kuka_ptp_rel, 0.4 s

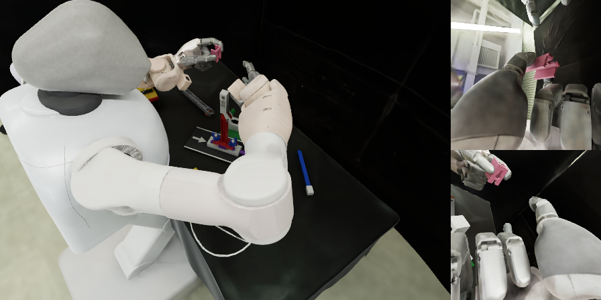R joints 124 -53 -33 107 56 -17 -27, 475 -30 364, 20 97 10, -9 -9 99, 54, tips -53 -65 201, -49 -130 201, -22 -78 97, -3 -80 91, 16 -85 80. L joints 32 -52 46 114 -50 -33 16, 464 88 372, 32 -92 21, 93 35 9, 26, tips -43 79 195, -42 115 196, -25 78 97, -3 80 93, 15 86 83. Camera -18 -594 950, 36 49 -79, 80 -61 -1

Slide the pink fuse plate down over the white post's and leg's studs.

R: GRIP(57.2)
L: PTP_REL {A1 -1.51, A2 1.54, A3 -0.38, A4 -0.51, A5 -1.48, A6 -1.32, A7 0.52}
L: GRIP(9.3)
